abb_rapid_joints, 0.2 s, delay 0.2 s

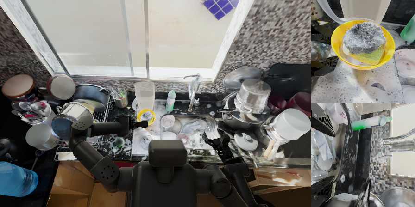R joints 47 -38 -22 -129 -41 11 3, 402 -353 245, 92 20 -35, 21 -98 -1, 95. L joints -85 51 -115 -115 40 48 9, 506 181 137, 58 -16 -80, -82 -12 -57, 28. Camera -119 48 1413, 53 -1 -85, 2 -100 2
T_ROB_R: MoveAbsJ [47.0,-38.4,-22.1,-128.6,-41.3,10.9,3.4], vmax, fine, tool0;
T_ROB_R: g_MoveTo 94.6;
T_ROB_L: MoveAbsJ [-85.1,51.5,-115.0,-115.3,39.7,48.2,8.9], vmax, fine, tool0;
T_ROB_L: g_MoveTo 28.0;

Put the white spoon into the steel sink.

T_ROB_R: g_MoveTo 94.2;
T_ROB_L: MoveAbsJ [-82.7,52.1,-114.4,-117.4,39.5,49.4,15.9], vmax, fine, tool0;
T_ROB_L: g_MoveTo 27.3;
